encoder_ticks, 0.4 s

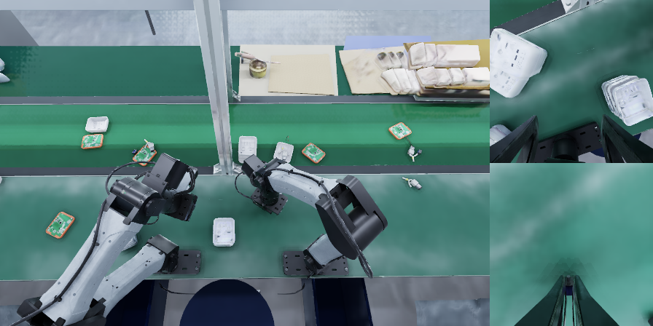R joints 39 90 48 -53 0 73, 174 -88 24, -6 -4 -100, -55 -83 7, 10. L joints -28 47 57 -81 -3 -8, 135 166 184, 31 -11 -95, -34 -94 0, 60. Camera -103 -5 866, 47 0 -88, 1 -100 1
2493,3070,2597,1448,2046,2875,10,1724,2583,2698,1123,2016,1954,60

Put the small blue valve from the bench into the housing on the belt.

2378,3112,2767,1375,2071,2703,3,1724,2583,2698,1123,2016,1954,60
